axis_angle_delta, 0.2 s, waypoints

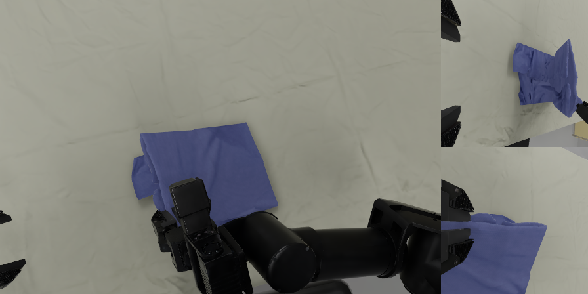R 337 120 217, 54 26 -80, 15 -97 -21, 10. L 366 424 152, 16 -77 -62, -98 -20 0, 82. Camera 210 55 1049, 27 -6 -96, -23 -97 0

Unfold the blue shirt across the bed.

right position: 1.4 -3.9 4.4; rotation: 0.64 0.29 -0.71 3.0; gripper: 0.0
left position: 0.0 0.0 0.0
